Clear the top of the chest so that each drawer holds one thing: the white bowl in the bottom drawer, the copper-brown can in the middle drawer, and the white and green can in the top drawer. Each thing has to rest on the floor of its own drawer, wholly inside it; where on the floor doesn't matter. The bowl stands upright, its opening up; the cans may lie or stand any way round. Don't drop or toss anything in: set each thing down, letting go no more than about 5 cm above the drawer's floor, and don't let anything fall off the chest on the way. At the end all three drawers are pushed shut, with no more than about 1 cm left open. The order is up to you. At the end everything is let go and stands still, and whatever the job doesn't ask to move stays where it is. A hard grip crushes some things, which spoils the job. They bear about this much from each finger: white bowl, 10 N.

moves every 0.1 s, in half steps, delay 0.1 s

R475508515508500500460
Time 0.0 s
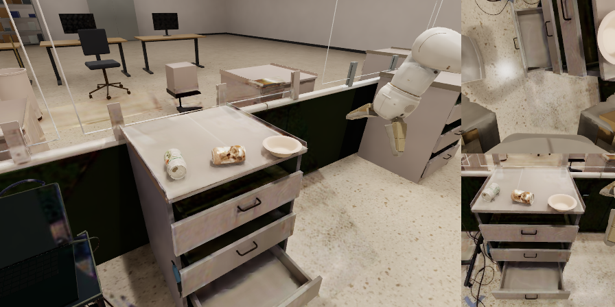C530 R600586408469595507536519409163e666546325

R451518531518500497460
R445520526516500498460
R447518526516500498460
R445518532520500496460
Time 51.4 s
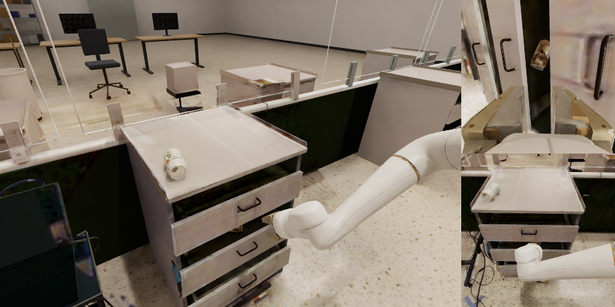C530 R534669410462568563533573441032e636571372

R454398501510496499500
R455448525
R460492549
R480514533
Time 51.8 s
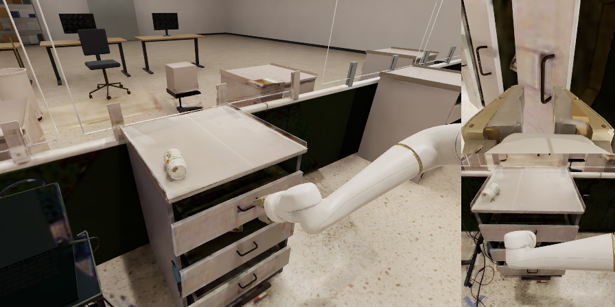C530 R525653414461564566534577446032e634566367

R486520516
R485522519
R481530522
R481530522
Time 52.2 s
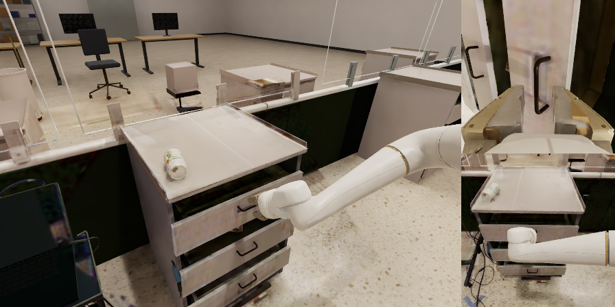C530 R522657419461564566534577446032e630570372

R489520512498498501468
R498510501498498501468
R501502498500500500482
hold
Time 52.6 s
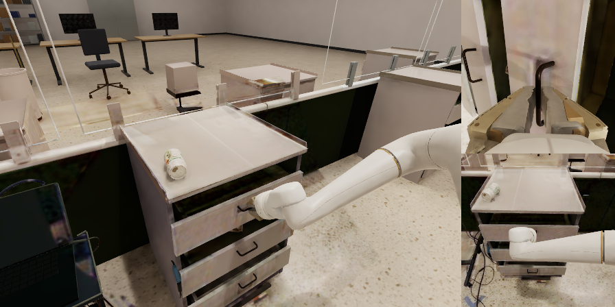C530 R519660422460565565534576445004e628572374

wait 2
R517500472497500497497
R533500447495500495497
R533500447495500495497
R531500449493500496497
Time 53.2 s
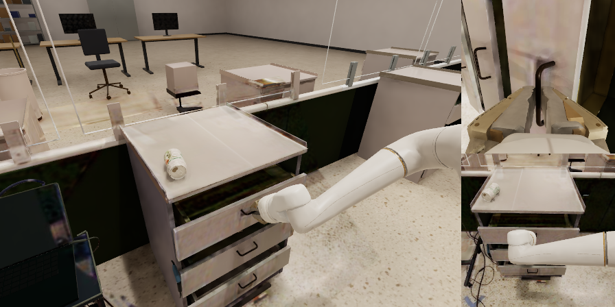C530 R523660416462567564536575444004e631570372

R536500444493500496497
R539498439493500496497
R537500440493500496497
R538500437493500496497
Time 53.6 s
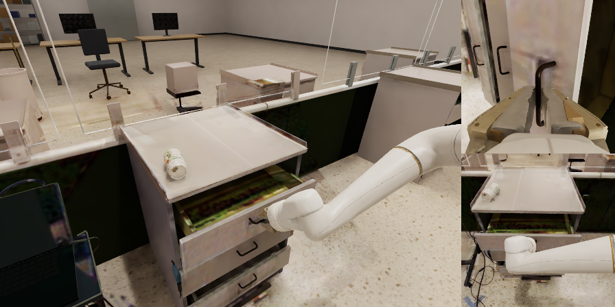C530 R530660405464571561537571440004e635566367

R537498440495498495497
R539498439495498495497
R538498437493500496497
R537498441493500496497
